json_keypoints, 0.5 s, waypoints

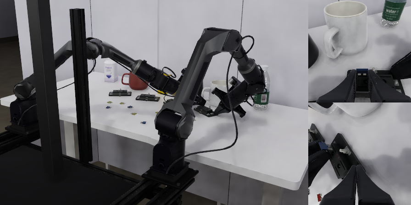R 419 -251 19, 20 69 -69, 30 -72 -63, 0. L 425 -177 40, 77 -38 -51, -44 -90 0, 16. Camera -826 -796 500, 79 53 -32, 56 -83 0
{"right": {"points": [394.4, -334.1, 101.3, 415.9, -243.7, 24.8, 422.0, -258.0, 12.2]}, "left": {"points": [332.3, -131.6, 100.7, 417.3, -193.2, 39.7, 433.2, -160.6, 39.7]}}

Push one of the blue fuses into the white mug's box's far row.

{"right": {"points": [389.8, -336.7, 77.5, 406.3, -249.0, -3.3, 411.8, -263.7, -15.7]}, "left": {"points": [330.9, -132.0, 95.9, 418.1, -186.9, 33.6, 427.0, -169.0, 33.5]}}
